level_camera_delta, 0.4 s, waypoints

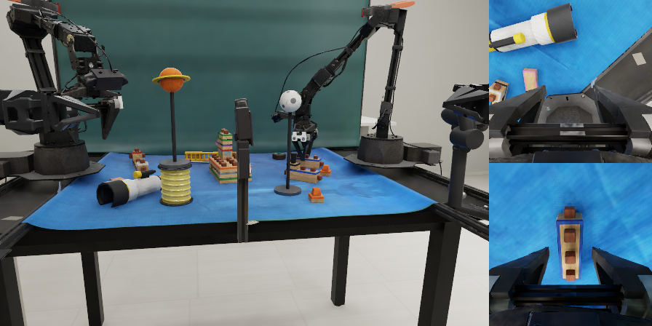R 208 234 1146, -1 100 1, 44 0 90, 52. L -357 116 784, -1 100 0, -67 0 -74, 56. Camera 274, 0 22 98, 100 0 0

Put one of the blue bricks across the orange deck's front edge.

R506512497499500498499 L500500500500500500501
